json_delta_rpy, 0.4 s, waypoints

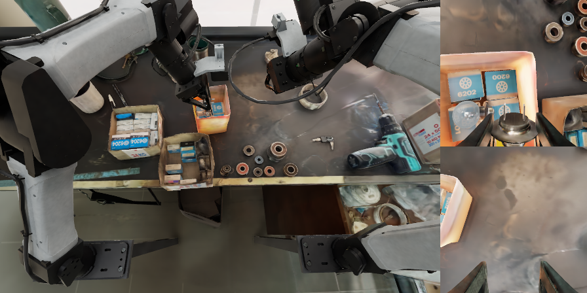R 385 -152 190, 46 18 -87, 38 -93 0, 41. L 375 18 125, -17 -49 -86, -98 0 20, 33. Camera 52 -2 548, 41 -3 -91, -2 -100 2

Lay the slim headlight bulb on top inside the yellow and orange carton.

{"left": {"position": {"x": 7.0, "y": -18.3, "z": 5.6}, "rotation": {"roll": 1.2, "pitch": -1.4, "yaw": -0.3}, "grip": 0.29}}
